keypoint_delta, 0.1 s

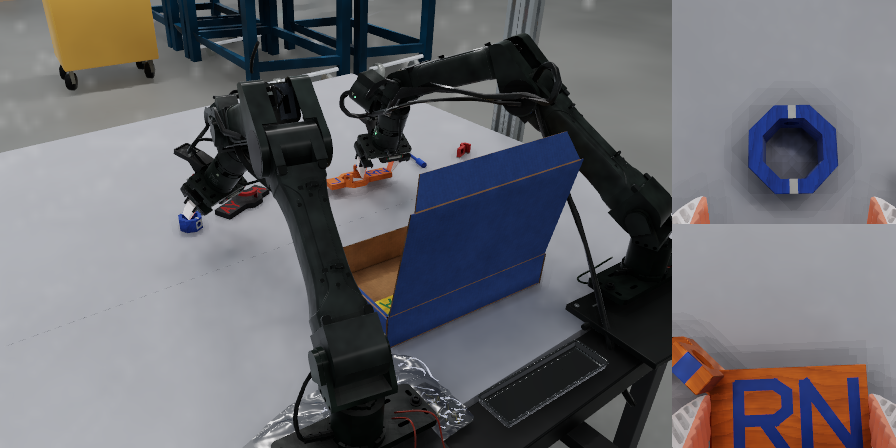R 87 592 1228, -16 91 37, 93 0 38, 62. L -261 567 1021, -53 79 31, 51 0 86, 63. Camera 625, 0 51 86, 100 0 0

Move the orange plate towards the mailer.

R487478453516497522502499495 L500500500502499504498500496
